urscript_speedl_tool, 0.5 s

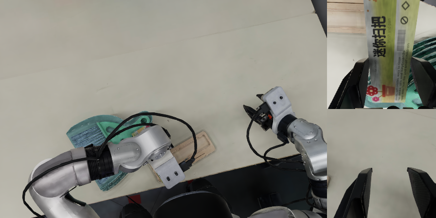R 228 837 252, -51 58 64, 79 1 61, 42. L -20 825 122, 0 100 0, -84 0 -54, 47. Camera 937, 0 96 27, 100 0 0

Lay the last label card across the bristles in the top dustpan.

speedl(in_tool([0.000, 0.000, 0.000, 0.00, 0.00, 0.00]), a=5) # right
rq_move(123) # right
speedl(in_tool([-0.074, 0.117, -0.028, 0.02, 0.05, -0.05]), a=5) # left
rq_move(131) # left
